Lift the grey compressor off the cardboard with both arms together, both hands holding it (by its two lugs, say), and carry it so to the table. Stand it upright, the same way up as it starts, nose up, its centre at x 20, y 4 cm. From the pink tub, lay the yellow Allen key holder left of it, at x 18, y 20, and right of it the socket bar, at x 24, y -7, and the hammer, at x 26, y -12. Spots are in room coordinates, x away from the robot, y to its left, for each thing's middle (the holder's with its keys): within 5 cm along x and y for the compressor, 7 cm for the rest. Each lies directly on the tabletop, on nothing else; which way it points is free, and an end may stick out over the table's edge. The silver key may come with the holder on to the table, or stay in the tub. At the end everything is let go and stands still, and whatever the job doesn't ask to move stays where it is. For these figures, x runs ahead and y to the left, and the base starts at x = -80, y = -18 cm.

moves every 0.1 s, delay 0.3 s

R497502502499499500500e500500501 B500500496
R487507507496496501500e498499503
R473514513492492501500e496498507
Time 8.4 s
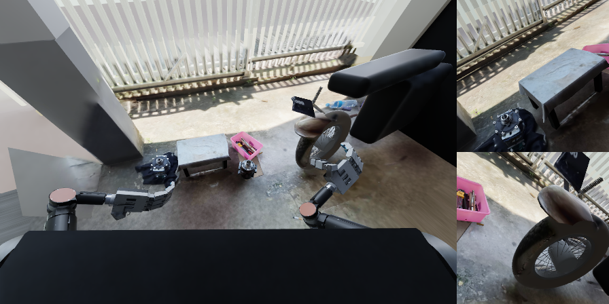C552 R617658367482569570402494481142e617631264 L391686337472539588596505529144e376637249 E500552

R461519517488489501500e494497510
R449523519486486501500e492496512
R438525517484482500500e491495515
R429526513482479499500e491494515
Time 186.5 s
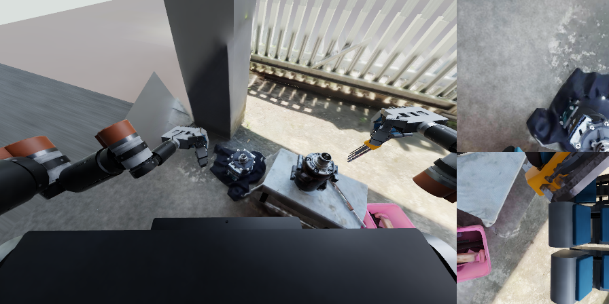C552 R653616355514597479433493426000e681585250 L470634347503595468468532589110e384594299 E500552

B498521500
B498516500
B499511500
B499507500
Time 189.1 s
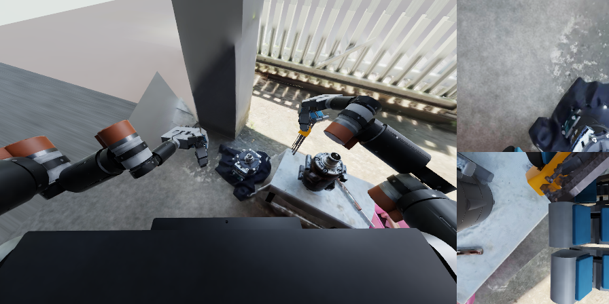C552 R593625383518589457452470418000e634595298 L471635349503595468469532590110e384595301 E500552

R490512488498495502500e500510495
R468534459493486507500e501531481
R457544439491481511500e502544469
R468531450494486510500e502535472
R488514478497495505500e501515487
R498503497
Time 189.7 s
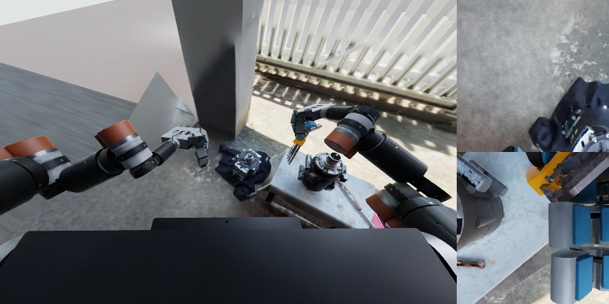C552 R584634371519587454467462414000e634601294 L471635349503595468469532590110e384595301 E500552

hold
hold
hold
R500504500
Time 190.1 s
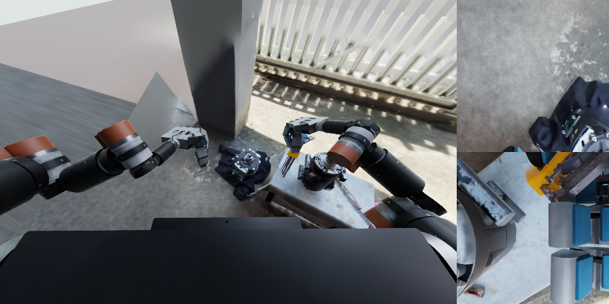C552 R578640362517586452477457413000e635609288 L471635349503595468469532590110e384595301 E500552

R501507500499500502500
R501508500
R501507501500500502500e512495499
R500507501500500502500e514494499
R503507501499500501500
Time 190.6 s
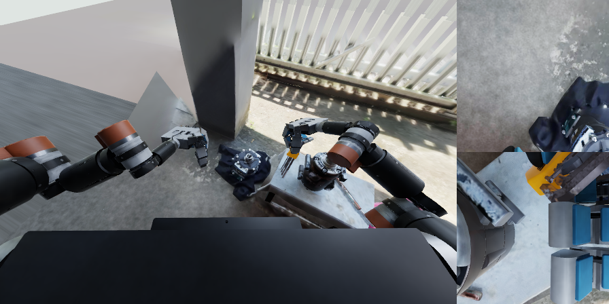C552 R578641363516586452478456413000e635609288 L471635349503595468469532590110e384595301 E500552

R501505501
R501504501500499501500
R501505500
R501505500499500501500e508495500
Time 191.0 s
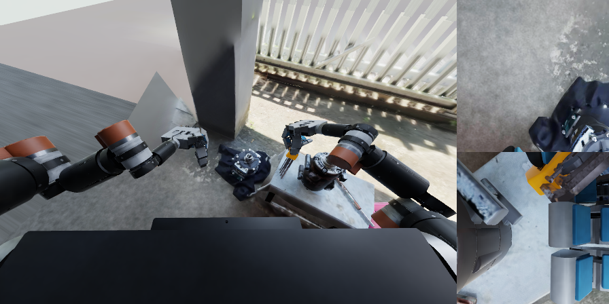C552 R578644363513586451479454414000e639608287 L471635349503595468469532590110e384595301 E500552

R500504501e509493501
R502503501
R501503500500500501514
R501504500500499501506
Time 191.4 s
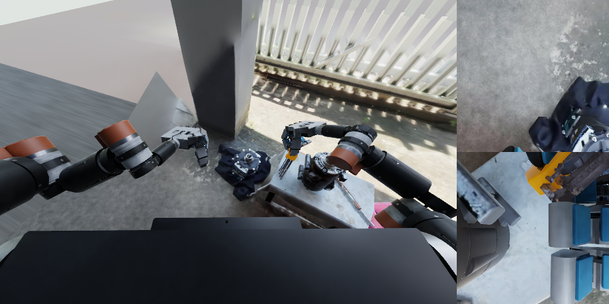C552 R578646363512586451481453414000e641607287 L471635349503595468469532590110e384595301 E500552

R501504500
R501503501
R501503500499500500505e505494502
R501502500499500499507e505493504
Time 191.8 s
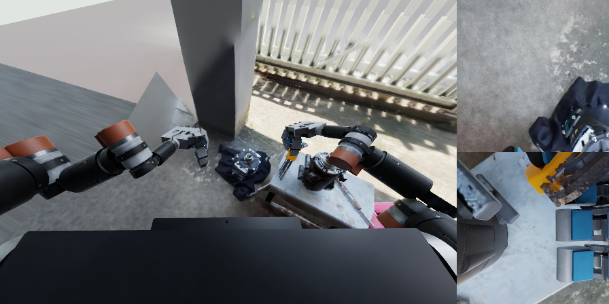C552 R578647363511586451482453413007e642607287 L471635349503595468469532590110e384595301 E500552

R500500500500500500507 B500500500
R500500500500500500500
R499502499
hold
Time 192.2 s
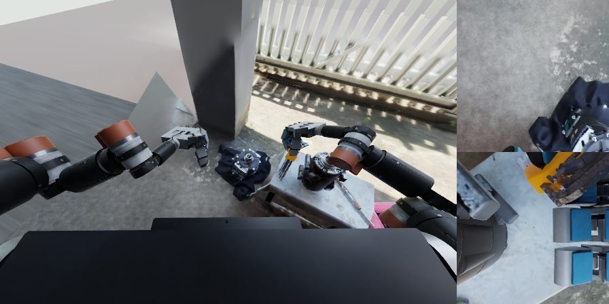C552 R579647364511586451482453414008e642605287 L471635349503595468469532590110e384595301 E500552

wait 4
R500501500500500499507
R500501500500500499507
R499500499500501499500
R500499499500503499500
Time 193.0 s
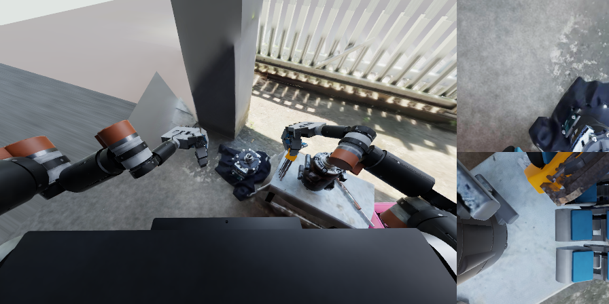C552 R578647364511586450482453414011e643605287 L471635349503595468469532590110e384595301 E500552

R500498499500504499505
R500498499500504498505
R499499499500505497500
R499499499500506497500
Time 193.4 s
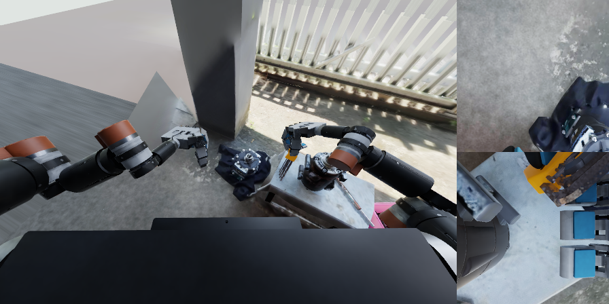C552 R579647363511586450478453415015e642605287 L471635349503595468469532590110e384595301 E500552

R499499499500506497500
R499499500500507496500
R499499500500507495500
R499499499499508495500
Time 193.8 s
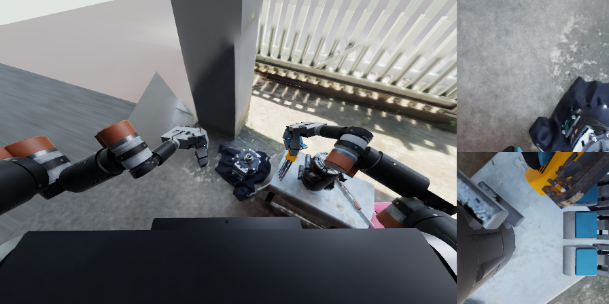C552 R579646363510585449470453417018e640606288 L471635349503595468469532590110e384595301 E500552

R498499499499508496506e482504505
R499498500499508495506e481504505
R498499500499507496500
R498499500500504498500
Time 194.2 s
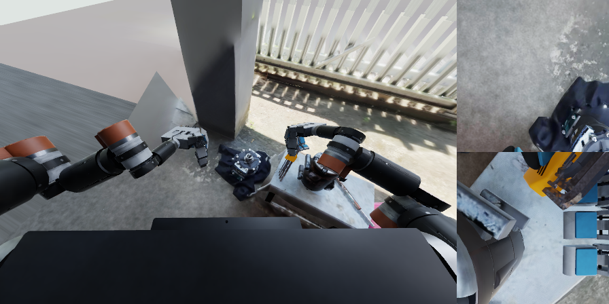C552 R578646363509584447457455422019e635606290 L471635349503595468469532590110e384595301 E500552

hold
hold
hold
hold
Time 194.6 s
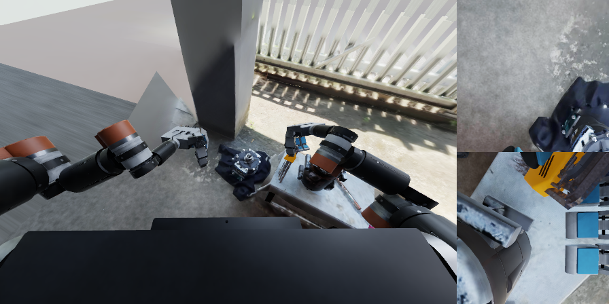C552 R578645362509583445449456426023e630607292 L471635349503595468469532590110e384595301 E500552

hold
hold
R500501501
R501502501499501500500
R502505502
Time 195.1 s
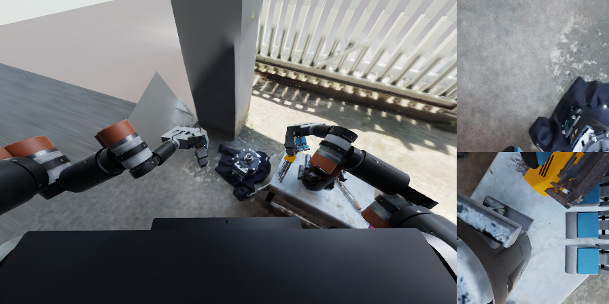C552 R578645363509583445449456426023e630607292 L471635349503595468469532590110e384595301 E500552

R502506503499501501500
R502507503497502502495
R503507503497503502495
R504507504496504502500e493503500
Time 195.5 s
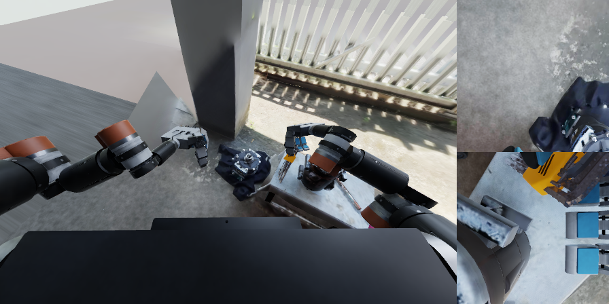C552 R578646363508582444448455427023e629606292 L471635349503595468469532590110e384595301 E500552

R505509505495504503500e491502502
R504510505494505503500
R505510505494505502500
R505509505495505502500
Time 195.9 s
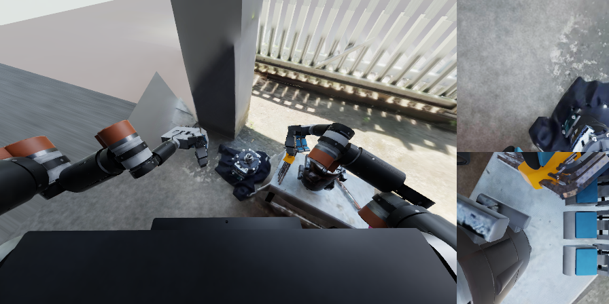C552 R580650365502579439446450432018e628607292 L471635349503595468469532590110e384595301 E500552

R505509505496505501500
R503507504497503501500
R502507502497503501500
R503507503497503501500
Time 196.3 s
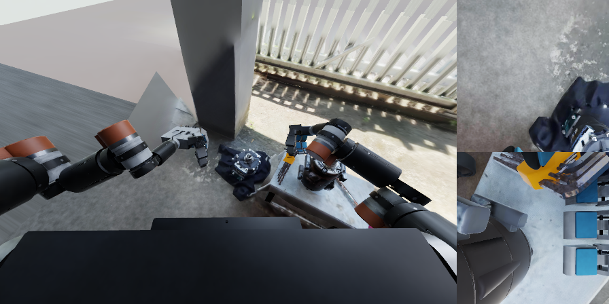C552 R582654367495574433443442441018e625605294 L471635349503595468469532590110e384595301 E500552

R503507503498503501500e492502500
R502504502e492504499
R501505500498502500500
R502506501498502500500
